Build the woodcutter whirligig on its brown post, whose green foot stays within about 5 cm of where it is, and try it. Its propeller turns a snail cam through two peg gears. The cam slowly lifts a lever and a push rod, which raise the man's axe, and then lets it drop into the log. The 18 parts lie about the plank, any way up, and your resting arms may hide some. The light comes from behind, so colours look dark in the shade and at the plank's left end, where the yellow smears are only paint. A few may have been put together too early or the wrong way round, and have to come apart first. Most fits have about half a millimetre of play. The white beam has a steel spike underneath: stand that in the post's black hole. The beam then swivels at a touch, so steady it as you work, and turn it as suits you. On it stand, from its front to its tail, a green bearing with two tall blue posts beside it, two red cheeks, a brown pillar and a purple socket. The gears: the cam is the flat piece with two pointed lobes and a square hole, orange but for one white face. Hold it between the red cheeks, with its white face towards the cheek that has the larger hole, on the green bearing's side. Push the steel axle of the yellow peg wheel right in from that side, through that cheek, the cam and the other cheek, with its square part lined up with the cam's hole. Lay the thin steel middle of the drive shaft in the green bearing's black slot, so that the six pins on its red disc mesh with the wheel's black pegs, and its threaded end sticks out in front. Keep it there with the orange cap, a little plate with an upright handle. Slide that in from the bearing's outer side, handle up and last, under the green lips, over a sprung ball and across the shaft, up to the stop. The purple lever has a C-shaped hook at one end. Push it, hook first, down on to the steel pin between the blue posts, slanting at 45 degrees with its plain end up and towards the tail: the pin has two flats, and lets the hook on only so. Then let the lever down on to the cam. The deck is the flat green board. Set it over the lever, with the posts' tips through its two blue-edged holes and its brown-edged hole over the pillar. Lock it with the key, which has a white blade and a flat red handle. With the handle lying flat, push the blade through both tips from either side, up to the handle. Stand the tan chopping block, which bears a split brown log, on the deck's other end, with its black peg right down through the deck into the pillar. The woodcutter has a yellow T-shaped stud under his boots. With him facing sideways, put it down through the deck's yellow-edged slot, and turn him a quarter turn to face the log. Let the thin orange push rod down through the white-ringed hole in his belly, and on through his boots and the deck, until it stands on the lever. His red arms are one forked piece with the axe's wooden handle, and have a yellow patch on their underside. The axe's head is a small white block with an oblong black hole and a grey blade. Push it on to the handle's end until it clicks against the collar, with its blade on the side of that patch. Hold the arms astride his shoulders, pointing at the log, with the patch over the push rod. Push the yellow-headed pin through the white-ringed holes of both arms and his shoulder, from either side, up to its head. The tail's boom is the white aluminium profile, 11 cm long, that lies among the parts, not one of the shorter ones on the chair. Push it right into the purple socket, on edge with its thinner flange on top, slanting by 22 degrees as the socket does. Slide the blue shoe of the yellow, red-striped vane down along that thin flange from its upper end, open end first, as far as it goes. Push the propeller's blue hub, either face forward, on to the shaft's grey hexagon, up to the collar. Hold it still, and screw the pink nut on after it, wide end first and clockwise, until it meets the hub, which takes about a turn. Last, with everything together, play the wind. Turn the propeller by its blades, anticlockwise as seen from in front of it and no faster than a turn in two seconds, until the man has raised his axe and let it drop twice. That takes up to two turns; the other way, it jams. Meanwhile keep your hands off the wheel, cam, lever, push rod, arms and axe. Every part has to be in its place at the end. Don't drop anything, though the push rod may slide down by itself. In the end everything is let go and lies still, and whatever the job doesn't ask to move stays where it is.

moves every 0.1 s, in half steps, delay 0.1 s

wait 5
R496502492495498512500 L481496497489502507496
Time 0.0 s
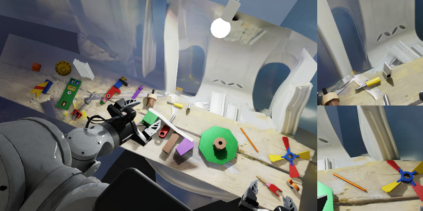C570 R579694261540554574588500453079e519630148 L496697317558558557570500428079e409628225

R494506485492494522500 L462492492480506512500
R498504475487492531488 L440480494470510520489
R496506465481490541488 L422480490461510525491
R500502466481488541485 L417470496460510526487
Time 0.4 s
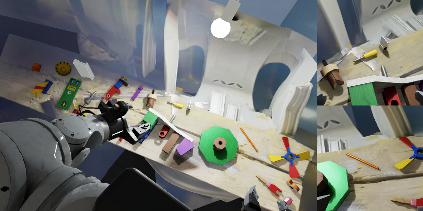C570 R575697257523567570588516456072e522630147 L487697314554574540567492426070e404625229

R504502467482488540491 L414472496461512528491
R506502474487492531491 L435476506472510521491
R510500482490496521495 L454482508482506516495
R506500492494498510500e532498496 L478492505491502508500e458458559
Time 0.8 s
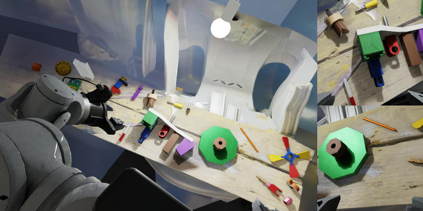C570 R574697250498578563585535460057e532632147 L473692312543589515563482425057e397622240

R508500499e522494495 L484502500498502506500
L496502499
hold
hold
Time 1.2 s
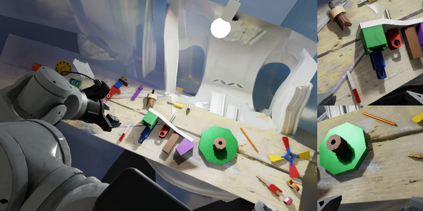C570 R575697250496579561584536459056e536632147 L471692312541591513563482425056e392618246

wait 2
L514520496504498501500
L529538493508494499500
L553562484511488496492
L562578482514484496492e527544489
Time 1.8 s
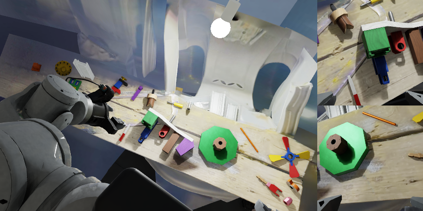C570 R575697250496579561584536460056e536632147 L474697312539590519566487426055e395621245

L573584475514484493491e531546494
L570586473514486496495
L572586474514484496493
L573584475514484496495
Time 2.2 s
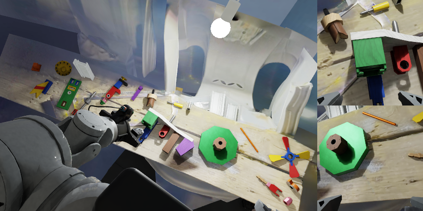C570 R575697250496579561584536460056e536632147 L486714310538586535575494434044e402631241

L572586477514484496493
L572586477515484494495
L556568479511488496495
L541550482506492500500
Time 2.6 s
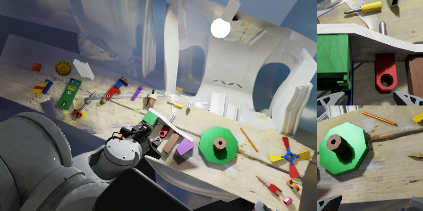C570 R575697250496579561584536460056e536632147 L499730306536579549582499443037e415642237

L519524495
L510508498
hold
hold
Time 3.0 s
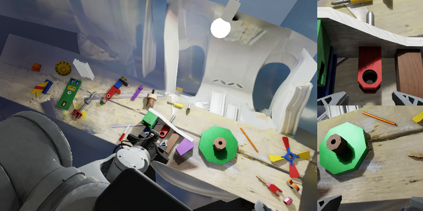C570 R575697250496579561584536459056e536632147 L503735305534579552583500445035e420646236

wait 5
L505510507
L508520515
L510520516501500498500
L507516514
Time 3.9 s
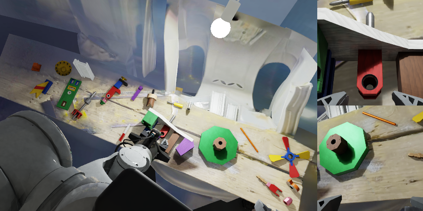C570 R575698250496579561584536459056e536632147 L504737307534578552583500445035e422647237

L503510505
L505508507
L505510507
L505510509
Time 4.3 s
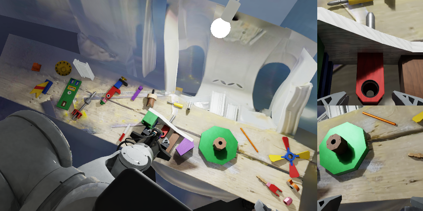C570 R575698250496579561584536459056e536632147 L505739308534578552583500445035e424649238

L504510508
L505510507
L503508505
L502504501
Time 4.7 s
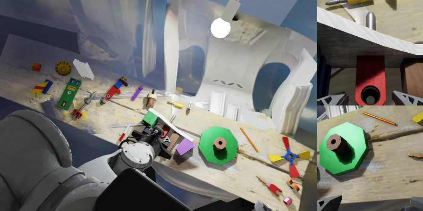C570 R575698250496579561584536459056e536632147 L506741310534578552583500445035e425650239

hold
L500500500500500500465
L500500500500500500465
L500500500500500500477
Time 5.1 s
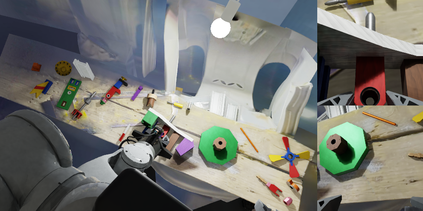C570 R575698250496579561584536459056e536632147 L506741310535578552583500445024e425650240

L500500500500500500477
L500500500500500500477
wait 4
L500484500
L500468500
L509444505505516504490
L512430510511530509490
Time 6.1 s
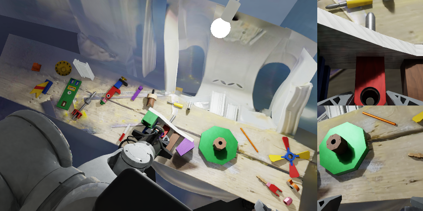C570 R575698250496579561584536459056e536632147 L506738309534579551582501443024e423649240

L523438516518546513490
L530456514520556517490
L528466516520558520490
L533464517521558518490
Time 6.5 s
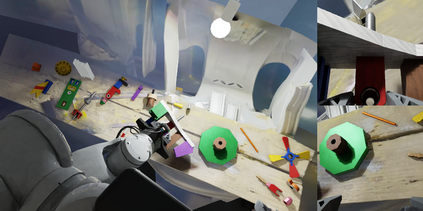C570 R575698250496579561584536459056e536632147 L509728312542578547558517420024e415647252

L533466517521560518490
L531468516521560518490
L532466514524560518490
L534468510524558518490
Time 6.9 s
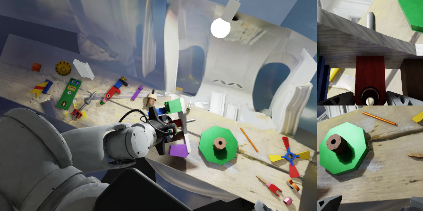C570 R575698250496579561584536459056e536632147 L514723314549578539516536408024e410644272

L534468503527556517490
L535470498531556516490
L536472491534556513490
L535472490535554511490
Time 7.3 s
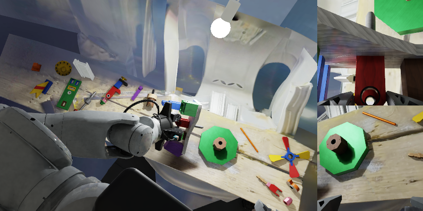C570 R575698250496579561584536459056e536632147 L520718314553577534474553420024e411640290

L536472486535554511490
L537472487537552512490
L536474488537552512490
L537474487535552511490
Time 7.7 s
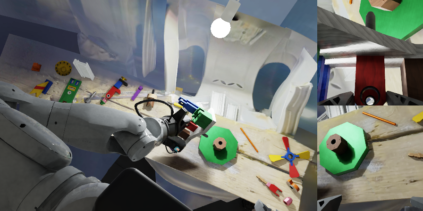C570 R575698250496579561584536459056e536632147 L527714312559574532442566452024e415636300

L533474489538552511490e518490528
L533472489538552511490e516492524
L533474489537552512490
L535472490538550511490
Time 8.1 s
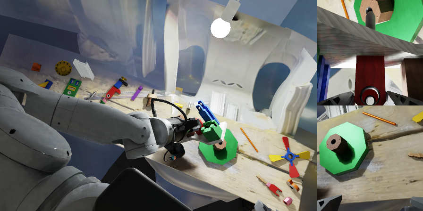C570 R575698250496579561584536459056e536632147 L533710309563572528426567497024e419634306

L535472490538550508490
L536472486536552510490
L536472488539550509490
L537470490540550508490
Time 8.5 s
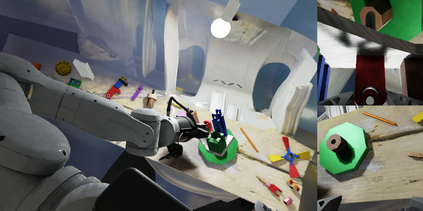C570 R575698250496579561584536459056e536632147 L539706307567570523428555542024e423632311

L536478486539550504490
L534480487538552501490
L530494489534554500490
L532502493531554497490
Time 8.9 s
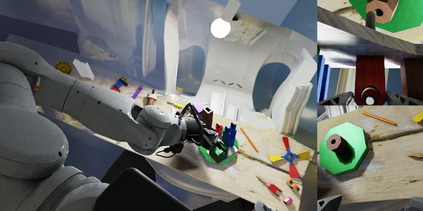C570 R575698250496579561584536459056e536632147 L546702304573567516450536579024e427630316

L529510496529556496490e515494513
L528514495528556495490e518494513
L527518499525556495490
L528518498525558495490
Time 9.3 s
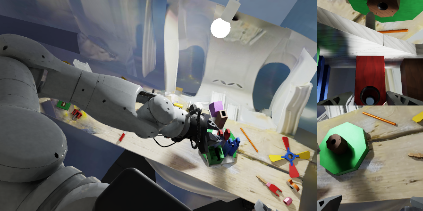C570 R575698250496579561584536459056e536632147 L552705301578563496490518598024e431628319

L528524500526556493490
L527528499525556492490
L516528503514532496490
L508524509506508500490
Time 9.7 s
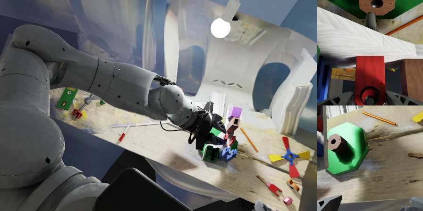C570 R575698250496579561584536459056e536632147 L556710299575562476529501596024e440627323

L503512500
L504500495
L503496497
L504496498
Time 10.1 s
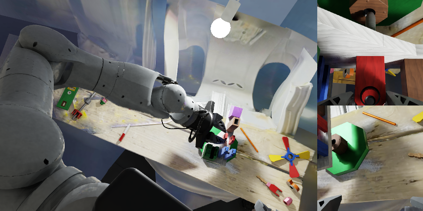C570 R575698250496579561584536459056e536632147 L557713300574563476531500595024e442628323

L504496498
L504496498
L504496498
L504496498
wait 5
L498504499
L500510497498502499490
L498514499
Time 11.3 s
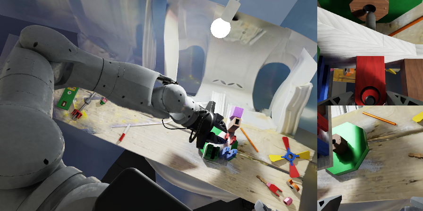C570 R575698250496579561584536459056e536632147 L557712300575562475531500595024e442628323

L497516500
L497516500
L498516499
L497516500
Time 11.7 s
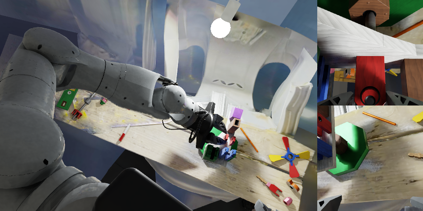C570 R575698250496579561584536459056e536632147 L557715300575561475532500595024e443629322

L497516500
L497516500
L497516500
L497516500
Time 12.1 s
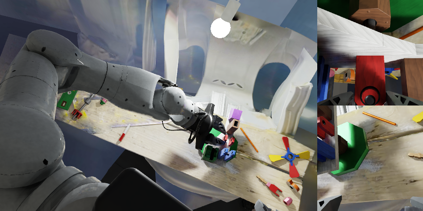C570 R575698250496579561584536459056e536632147 L557717300575561475532500595024e444630322

L497516500
L497516500
L497516500
L497516500
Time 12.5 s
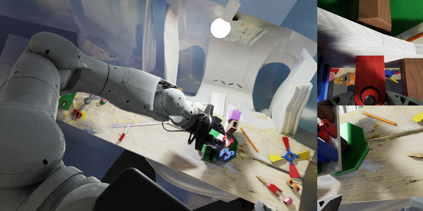C570 R575698250496579561584536459056e536632147 L557720300575561475532500595024e445632321

L497514500
L497516500
L497516500
L499516502
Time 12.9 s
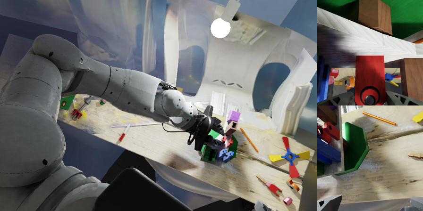C570 R575698250496579561584536459056e536632147 L557722300575561475532500595024e446633321

L497510500
L500500500
hold
L497500500
